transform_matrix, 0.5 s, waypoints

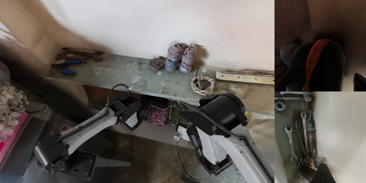R 272 -158 267, 73 6 -68, 68 -4 73, 0. L 435 119 92, 88 -13 -46, 45 -10 89, 75. Camera 57 -1 1013, 41 20 -89, 23 -97 -11
right matrix: -0.013 0.681 0.732 0.272 0.997 -0.044 0.059 -0.158 0.072 0.731 -0.679 0.267; gripper: 0.000
left matrix: 0.159 0.453 0.877 0.435 0.987 -0.101 -0.126 0.119 0.031 0.886 -0.463 0.092; gripper: 0.075

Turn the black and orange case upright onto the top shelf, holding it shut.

right matrix: -0.011 0.681 0.732 0.272 0.997 -0.045 0.058 -0.158 0.073 0.731 -0.679 0.267
left matrix: 0.151 0.483 0.863 0.452 0.988 -0.096 -0.120 0.110 0.025 0.871 -0.491 0.089
